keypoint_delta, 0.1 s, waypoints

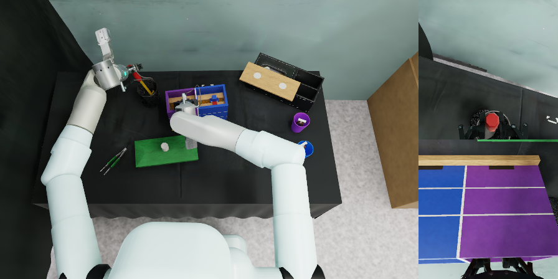R -98 1036 569, -10 76 65, -99 -1 -14, 16. L -301 980 676, 5 78 62, 92 -28 27, 19. Camera 1177, -1 93 37, 100 1 0

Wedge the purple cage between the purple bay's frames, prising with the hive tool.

R500500499484500500515500504 L495528505486507491520497501
